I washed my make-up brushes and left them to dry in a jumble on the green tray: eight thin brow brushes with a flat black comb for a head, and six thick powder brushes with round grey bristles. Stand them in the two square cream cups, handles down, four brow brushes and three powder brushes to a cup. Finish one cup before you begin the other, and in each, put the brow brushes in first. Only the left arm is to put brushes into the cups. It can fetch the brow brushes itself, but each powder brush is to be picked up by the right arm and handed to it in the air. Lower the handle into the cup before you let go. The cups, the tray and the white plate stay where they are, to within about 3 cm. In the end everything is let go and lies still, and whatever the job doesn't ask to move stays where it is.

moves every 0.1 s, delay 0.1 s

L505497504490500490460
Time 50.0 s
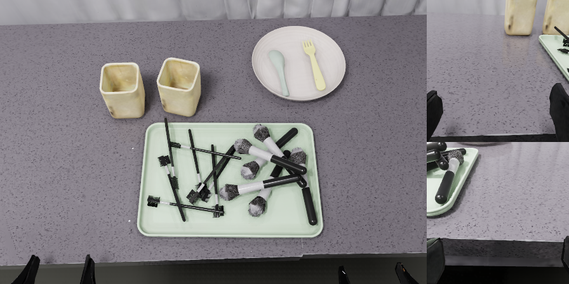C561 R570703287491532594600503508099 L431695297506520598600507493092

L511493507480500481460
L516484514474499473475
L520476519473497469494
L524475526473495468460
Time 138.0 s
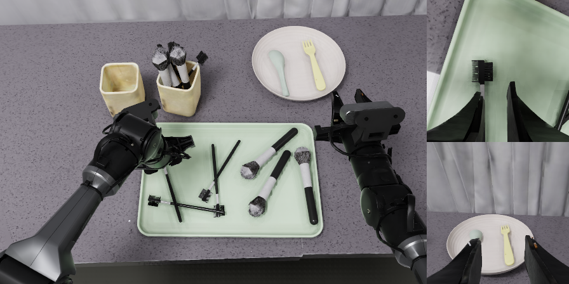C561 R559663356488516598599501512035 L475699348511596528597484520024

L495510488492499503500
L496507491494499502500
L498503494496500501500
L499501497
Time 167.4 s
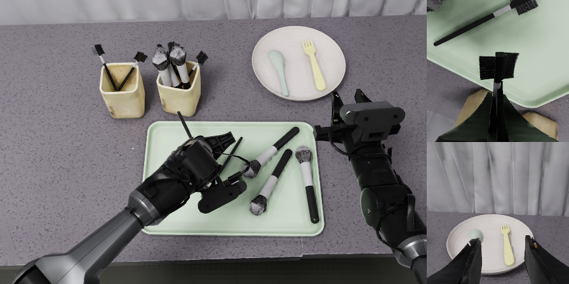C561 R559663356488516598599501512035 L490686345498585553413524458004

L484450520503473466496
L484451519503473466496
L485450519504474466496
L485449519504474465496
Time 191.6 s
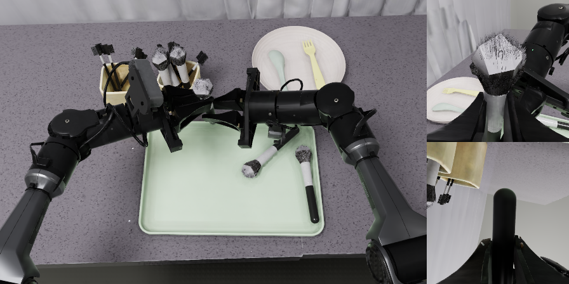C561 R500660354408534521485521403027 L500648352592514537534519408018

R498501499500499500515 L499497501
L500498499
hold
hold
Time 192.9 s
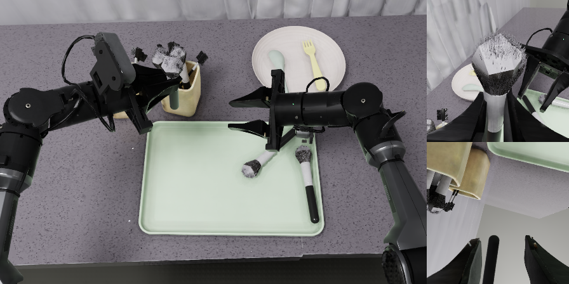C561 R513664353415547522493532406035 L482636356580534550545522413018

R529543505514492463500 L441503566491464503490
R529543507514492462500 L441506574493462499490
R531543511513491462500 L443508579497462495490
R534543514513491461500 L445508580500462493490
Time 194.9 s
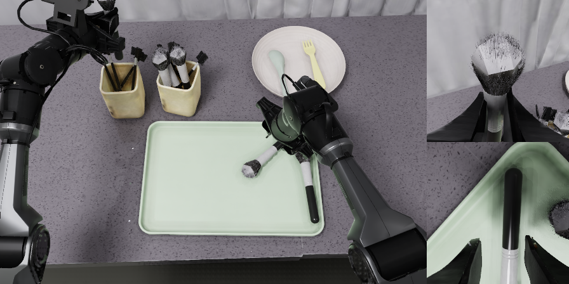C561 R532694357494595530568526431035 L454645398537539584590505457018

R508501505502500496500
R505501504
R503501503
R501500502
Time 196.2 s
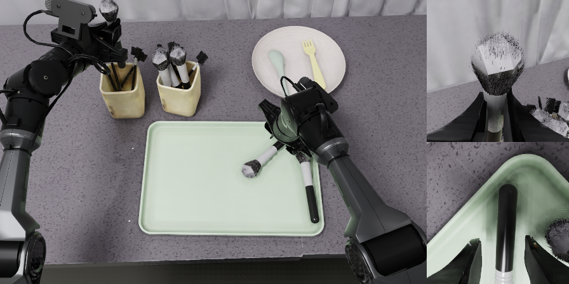C561 R533700359497596530569523431035 L454655396538538584590505457018

R501515503 L500544498
R501509502 L502541497
R501503501 L503541496
R502503500 L505535495498503500490
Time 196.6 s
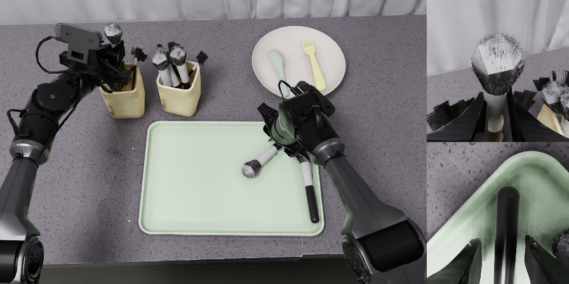C561 R533703360498595530569523432035 L452669396535538586591506460018

R502503500 L507529495498504500490
R502503499 L509522495498505499490
R502503499 L510519495497505499490
R502503499 L511515495497506499490
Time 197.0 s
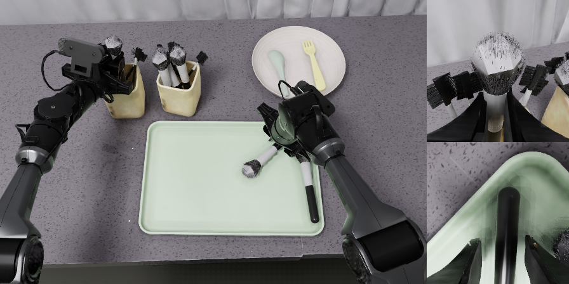C561 R533703360498595530569523432035 L451674396533537587592507462018

R502503499 L512512495497507499490
R502503499499501500464 L514511495497507499518
R502503499499501500464 L514511495497507499518
R500501500500501500479 L514511495496507498514
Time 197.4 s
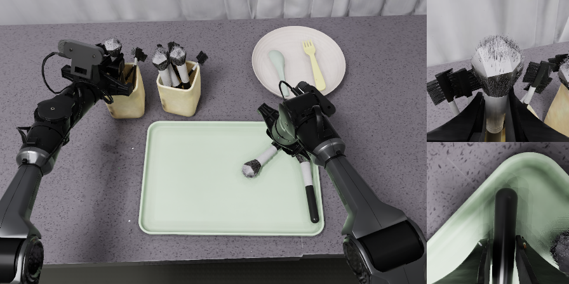C561 R534703360498595530569523431017 L450675396532537587593508463033

R500501500500500500484 L515511494496508498500
R500501500500500500484 L514510495496507498500
R500501500500500500484 L512510495497506499500
L508507497498504499500
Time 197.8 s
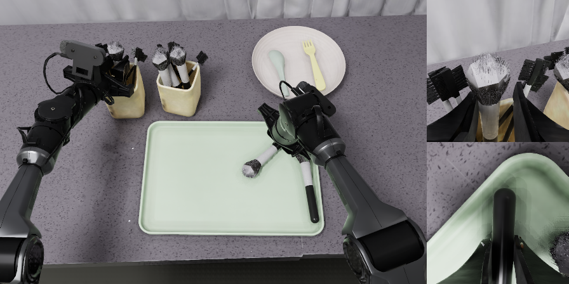C561 R534703360498595530569523431017 L452676395535538585591506459035

R500495499 L503503494499503500500
R500490499 L499499490
R500478499501500501490 L494495483
R500467499503500501490 L490488478
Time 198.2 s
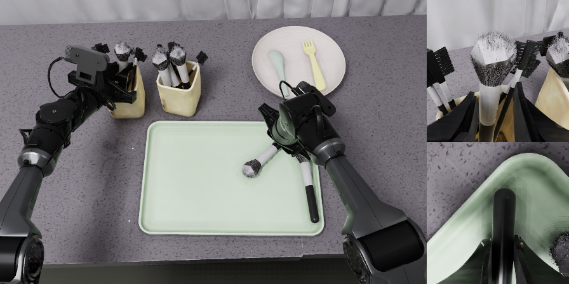C561 R534703360498596529569522431017 L453680392538541583590505457035

R488456499504506512490 L499478464502499500500
R476447497505511523490 L511473453
R464448495501516533490 L524472446502497500500
R455453493498518538490 L532475446502495500500
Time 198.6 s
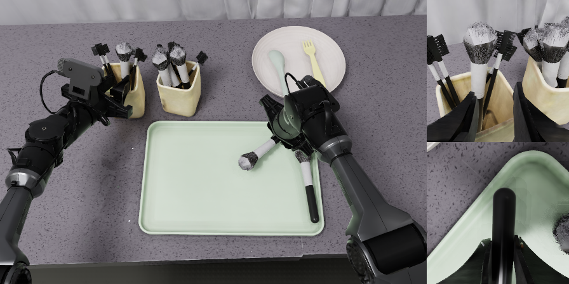C561 R530693360486594531557533425017 L456672378538540583590506456035

R450458490493517540490 L534478449504492498511
R447458489491515540490 L533480452507491496511
R445452489491514541490 L528482462508490494505
R459457493495509530490 L518486476509493492500
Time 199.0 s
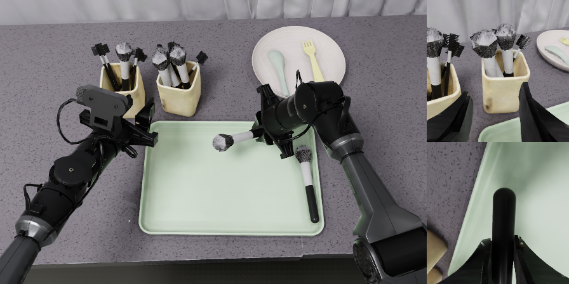C561 R518686358458587526525539411017 L470665360535535587592504461045

R458453492494508531490 L521483477512494489500
R454446488492507536490 L531478473517498484500
R447436485489508542490 L542470469521502479500
R452436484490506539490 L537468475520503479500
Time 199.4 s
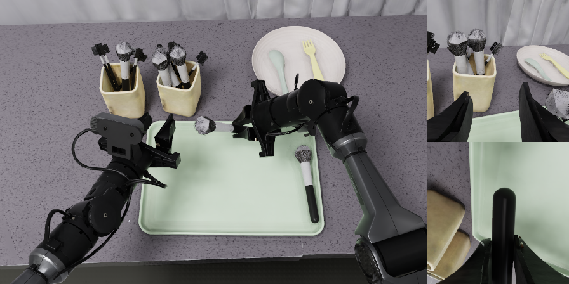C561 R508678356437574523503533406017 L481662349539522589592491462045

R460440484492504534490 L530469481518503482500
R470450486495502525490 L518474490515501488500
R477457488497501520490 L511478495513500492500
R482463490499500515490 L504482500512499496500
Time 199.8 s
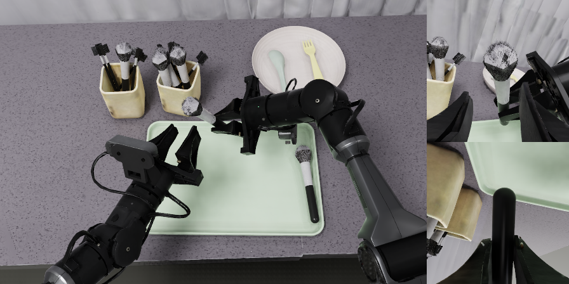C561 R502670355424561522491524403017 L489657343545509589588479458045

R485467491500499512490 L501485502511498498500
R486469491501498511490 L500486504510498500500
R487469491501498510490 L500487504510498500500
R487469491501498510490 L499487504510498501500
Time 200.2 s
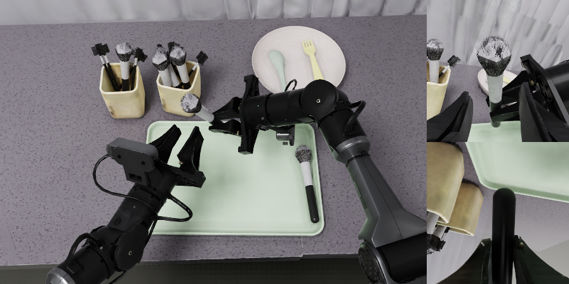C561 R502670355423559523490523403017 L489656342545507589588478457045

R487470491501498510490 L499487504510498501500
R488472492501498509490 L499489504508498500500
R491479494501498507490 L499492504506498500500
R494488496500498505490 L498494503504498499500
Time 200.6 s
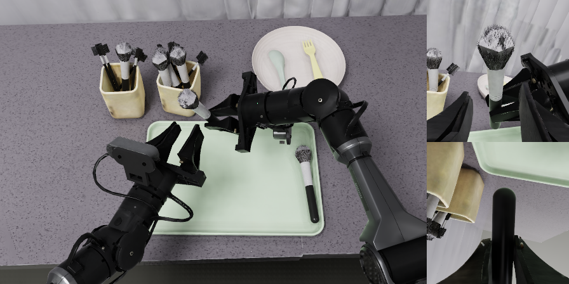C561 R500664353419554523489524404017 L489654343545502589588481456045

R497495497 L498495502503499499500
R499499499 L499497501
hold
hold
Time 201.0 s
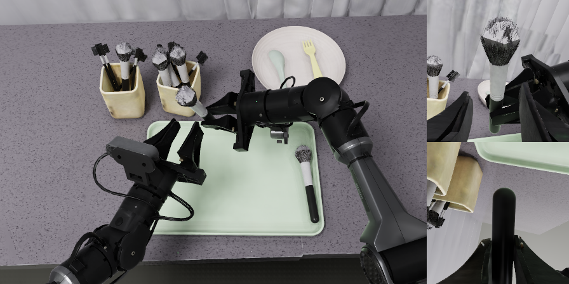C561 R499662353417552522489523403017 L489653343544499590588482456045

R500502501
R500502501
hold
R501502501
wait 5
R500501500 L504493510
L507487521
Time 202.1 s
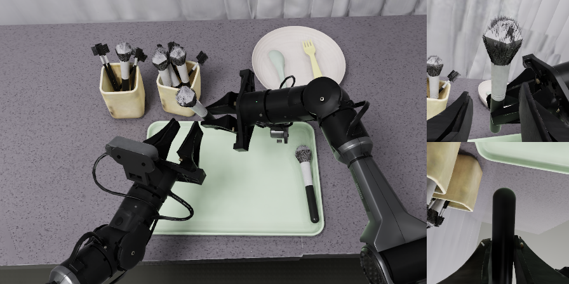C561 R499662353417552522490524403017 L489653344544500590588481457045

L510483524
L510484522500501501500
L508488514
L505491509
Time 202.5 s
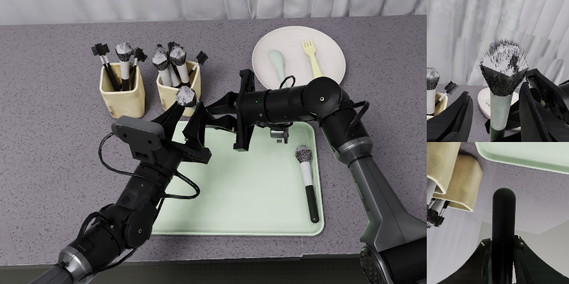C561 R499662353417552522490524403017 L492649352543500590588481457045

L503493504
L502494501
L501495499500501501460
L501495499500501501460
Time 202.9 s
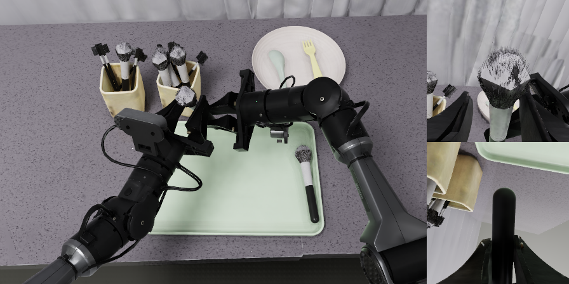C561 R499662353417552522490524403017 L492649353544500590588481457031

L501494499500501501469
L500494499501500500482
L500495499501500500482
L499495499501500500482
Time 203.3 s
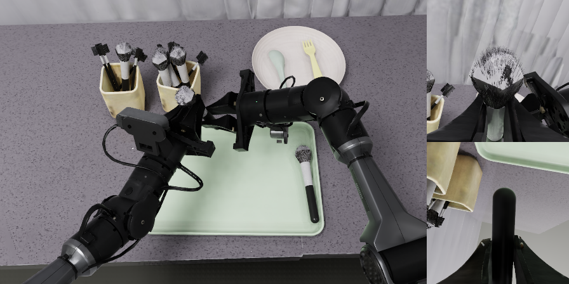C561 R499662353417552522489523403017 L493649353545501590588482456018

R500500500501500500520 L499495500
R500500499501500500520 L499495500
R500500500501500500515 L499496499
L500497498
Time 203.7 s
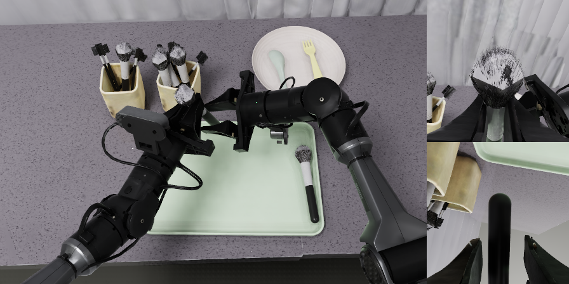C561 R499663352417552521490523403035 L493648353544501590588483456018

R500497500 L500498499
R500497500 L500498499
R500497500
R507495498
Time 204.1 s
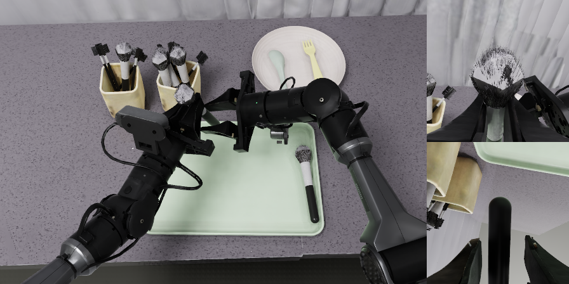C561 R499663353417552522489523403035 L493648353544501590588483456018

R513494497
R526491495 L488490505496500505490
R535489492500500499500 L476480511492501510490
R536505485506495489500 L466477524489503514490
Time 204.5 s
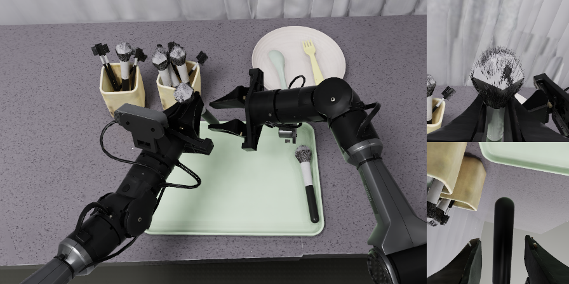C561 R506660352418551524488525404035 L490645354545505589589484456018

R532521480513489479500 L462480534488504516490
R527536477517483472500 L458488541487506517490
R526544478518480468500 L458496545487509518490
R526545478517478467500 L455505546486511516490
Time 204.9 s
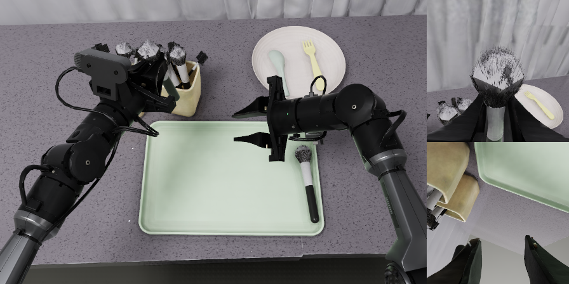C561 R515666344430567523513544411035 L472635370545524586589498454018

R527544478516477466500 L453509544487511514490
R529542479515475466500 L453515543490512510490
R531540481514474466500 L456517541493513507490
R534538483513473466500 L468518534496513503490
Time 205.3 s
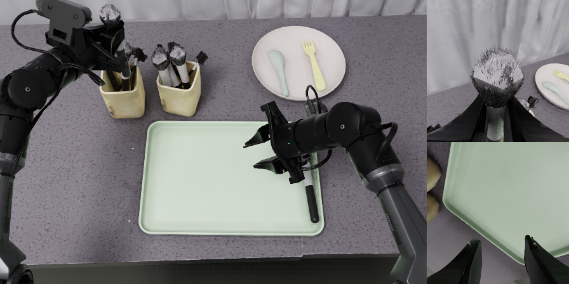C561 R520675337446582521546549426035 L455638386547538580585506448018

R535537484511472466500 L481516526498513499490
R537534485510471465500 L495509514500511497490
R539532487509471465500 L504503506501509495490
R541529488508470464500 L510496498501507495490
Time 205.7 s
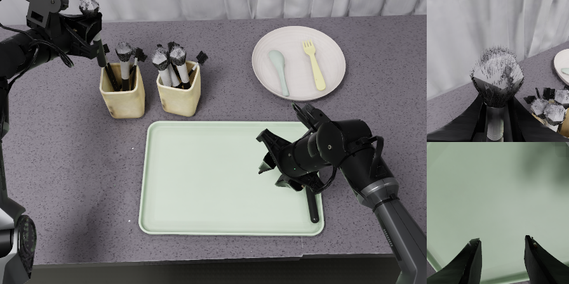C561 R528684330467593519579538451035 L447645395551541576581508442018

R542527490507470464500 L512492494500506494490
R543524492506469463500 L512490492500505494490
R544522494505469463500 L511490491500505494490
R539519498503474467500 L511491491500505494490
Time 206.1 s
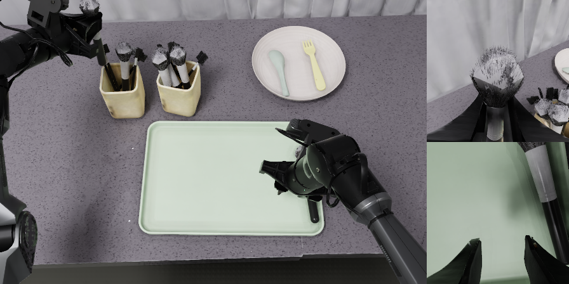C561 R537690325490598520598513484035 L447645396551540576581508441018

R534516501502479471500 L511491492499505494490
R527514503501486478500 L509492492499504495490
R523512504500490482500 L506493494500503497490
R519509505500494486500 L504495497
